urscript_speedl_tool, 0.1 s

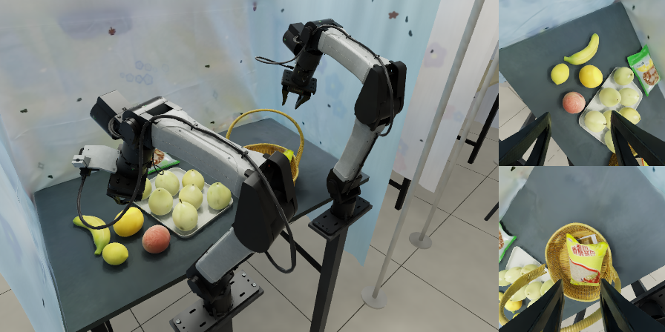R 125 436 962, -24 93 27, 96 27 -9, 39. L -278 458 571, -45 84 30, -3 -35 94, 65. Camera 719, 0 58 82, 100 1 0

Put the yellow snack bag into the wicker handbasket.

speedl(in_tool([-0.004, -0.003, 0.004, 0.00, -0.02, -0.01]), a=5) # right
rq_move(151) # right
speedl(in_tool([0.000, 0.000, 0.000, 0.00, 0.00, 0.00]), a=5) # left
rq_move(89) # left
